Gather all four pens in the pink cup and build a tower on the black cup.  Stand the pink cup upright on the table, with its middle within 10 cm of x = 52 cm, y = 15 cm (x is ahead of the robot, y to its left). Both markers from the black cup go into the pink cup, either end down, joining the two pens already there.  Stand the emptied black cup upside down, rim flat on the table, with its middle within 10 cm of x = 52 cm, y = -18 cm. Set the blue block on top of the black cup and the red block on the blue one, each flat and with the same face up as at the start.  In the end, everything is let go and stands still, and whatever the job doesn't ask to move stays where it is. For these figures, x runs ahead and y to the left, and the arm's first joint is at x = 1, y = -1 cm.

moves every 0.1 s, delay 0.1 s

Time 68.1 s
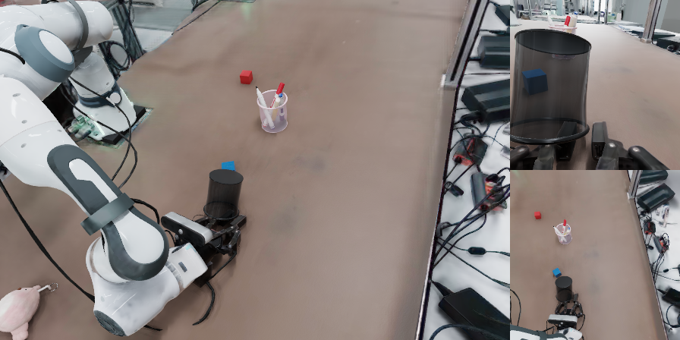C548 R467682374552534578585492447017e375584395

R500498495
R498498493
R496497491
R493496488
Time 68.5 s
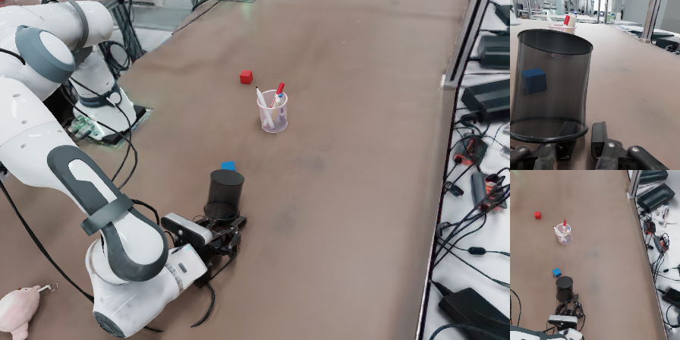C548 R467682372553534578584492447017e375585395

R490495485500500501500
R486495482499500502500
R484496480
R482496479498499503500
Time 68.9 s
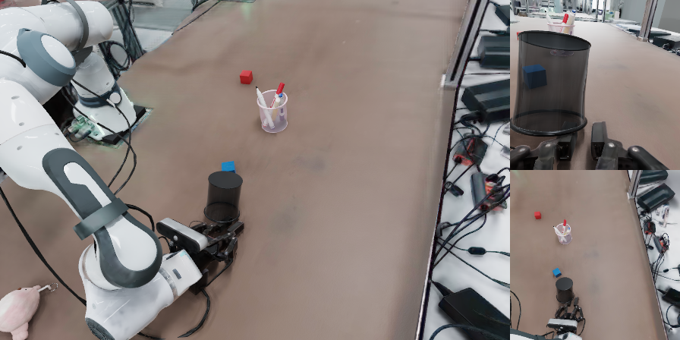C548 R464682367553535577584491446017e375586395

R481496479498499503500
R482487481496500507500
R483478482495501512500
R486460488490504518500
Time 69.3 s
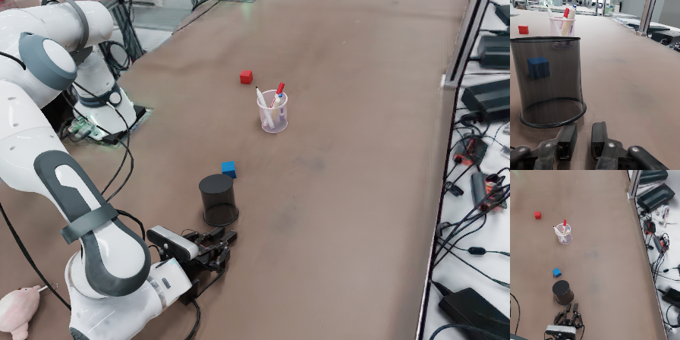C548 R461681361553540575584491446017e375584395

R489444492485507524500
R493429507478509528500
R492421524473511531500
R488423550476516533511
